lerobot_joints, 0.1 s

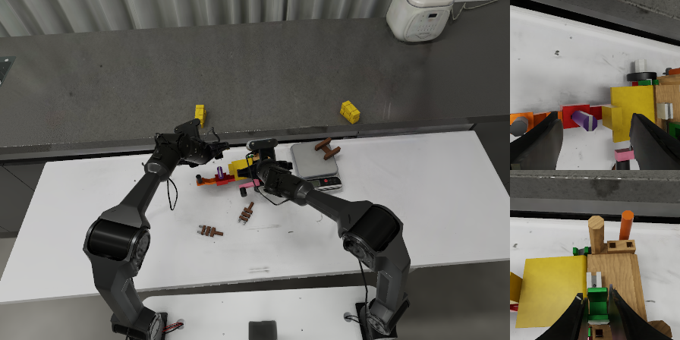R joints 41 110 -79 -46 29 68, 430 -17 121, 67 16 -72, 17 -98 -5, 14. L joints -16 104 -87 -13 47 -20, 439 128 160, 43 -26 -86, 8 -94 32, 49. Camera -98 10 933, 53 -1 -85, -5 -100 -2
{"right_j1.pos": 41.1, "right_j2.pos": 109.6, "right_j3.pos": -78.7, "right_j4.pos": -45.6, "right_j5.pos": 29.3, "right_j6.pos": 68.1, "right_grip.pos": 14, "left_j1.pos": -15.7, "left_j2.pos": 104.5, "left_j3.pos": -87.0, "left_j4.pos": -12.7, "left_j5.pos": 47.3, "left_j6.pos": -19.8, "left_grip.pos": 50}

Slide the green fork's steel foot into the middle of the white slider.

{"right_j1.pos": 41.1, "right_j2.pos": 109.9, "right_j3.pos": -78.7, "right_j4.pos": -46.7, "right_j5.pos": 28.6, "right_j6.pos": 68.7, "right_grip.pos": 0, "left_j1.pos": -15.7, "left_j2.pos": 104.5, "left_j3.pos": -87.0, "left_j4.pos": -12.7, "left_j5.pos": 47.3, "left_j6.pos": -19.8, "left_grip.pos": 50}
